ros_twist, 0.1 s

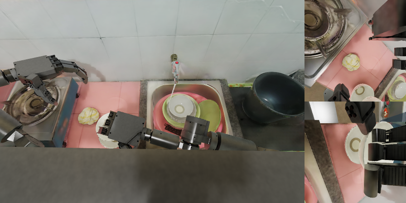R 217 154 127, 1 28 -96, -69 -69 -21, 0, tips -61 -84 119, -59 -92 117, -31 -90 89, -6 -90 64. L 383 372 211, -34 -10 -94, 87 -40 -27, 123, tips -62 50 146, -92 188 127, -71 215 121, -11 105 32. Base. Head 0 60. Camera 61 -2 700, 48 3 -87, 2 -100 -2

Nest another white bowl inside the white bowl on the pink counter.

right_twist: {linear: {x: 0.000, y: 0.026, z: 0.020}, angular: {x: 0.04, y: 0.00, z: 0.00}}
right_gripper: {position: 0.000}
right_thumb: {thumb_x: 0.000, thumb_y: 0.000, thumb_z: 0.000}
right_index: {index_x: 0.000, index_y: 0.000, index_z: 0.000}
right_middle: {middle_x: 0.000, middle_y: 0.000, middle_z: 0.000}
right_ring: {ring_x: 0.000, ring_y: 0.000, ring_z: 0.000}
left_twist: {linear: {x: 0.000, y: 0.000, z: 0.000}, angular: {x: 0.00, y: 0.00, z: 0.00}}
left_gripper: {position: 0.124}
left_thumb: {thumb_x: 0.000, thumb_y: 0.000, thumb_z: 0.000}
left_index: {index_x: 0.000, index_y: 0.000, index_z: 0.000}
left_middle: {middle_x: 0.000, middle_y: 0.000, middle_z: 0.000}
left_ring: {ring_x: 0.000, ring_y: 0.000, ring_z: 0.000}
cmd_vel: {linear: {x: 0.000, y: 0.000}, angular: {z: 0.00}}
head: {pan: 0.00, tilt: 0.00}
